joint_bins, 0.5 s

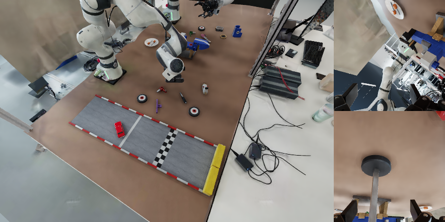R joints -11 23 15 -123 40 116 38, 454 -337 111, -36 63 -69, -88 -48 2, 88. L joints 13 22 -24 -119 -57 83 -81, 376 214 286, -61 -78 -14, 65 -39 -65, 87. Camera 846 -1128 869, -28 48 -83, 87 49 -2

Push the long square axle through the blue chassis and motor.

128 127 129 127 128 130 128 254 128 128 128 128 128 128 129 254
